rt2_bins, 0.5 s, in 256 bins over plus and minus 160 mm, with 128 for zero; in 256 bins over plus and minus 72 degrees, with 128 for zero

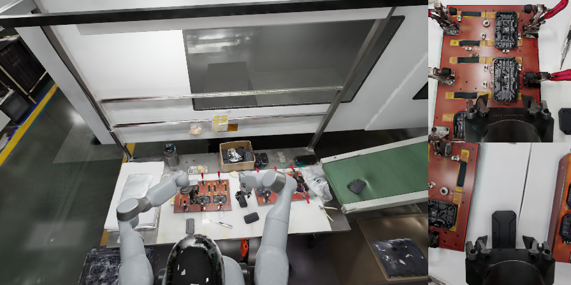R 517 -254 293, 0 0 -100, 16 -99 0, 71. L 543 66 297, 0 -28 -96, -100 1 -1, 68. Camera -60 -54 1649, 64 -2 -77, -6 -100 -3

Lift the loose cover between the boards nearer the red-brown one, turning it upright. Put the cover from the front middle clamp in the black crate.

0 129 128 110 128 128 129 156 128 125 117 128 128 129 156
